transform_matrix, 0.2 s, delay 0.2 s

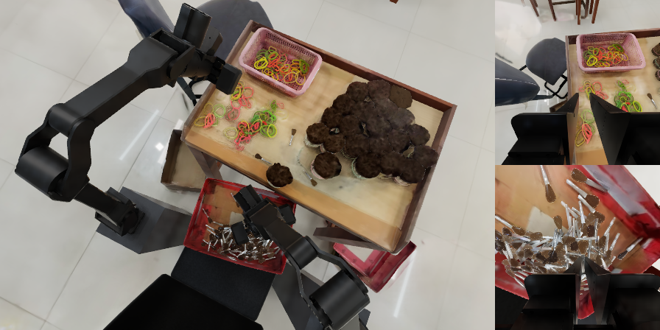R 151 -36 45, -1 -4 -100, 73 -69 2, 2. L 450 259 307, 59 -8 -80, -12 -99 1, 17. Camera 106 10 921, 22 9 -97, 44 -90 1
right matrix: 0.686 0.727 -0.007 0.151 0.727 -0.686 -0.039 -0.036 -0.033 0.022 -0.999 0.045; gripper: 0.002
left matrix: 0.795 -0.119 0.594 0.450 -0.091 -0.993 -0.077 0.259 0.599 0.008 -0.801 0.307; gripper: 0.017

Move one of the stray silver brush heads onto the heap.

right matrix: 0.686 0.727 -0.007 0.150 0.727 -0.686 -0.040 -0.037 -0.034 0.022 -0.999 0.042; gripper: 0.016
left matrix: 0.796 -0.118 0.594 0.450 -0.091 -0.993 -0.076 0.259 0.598 0.006 -0.801 0.307
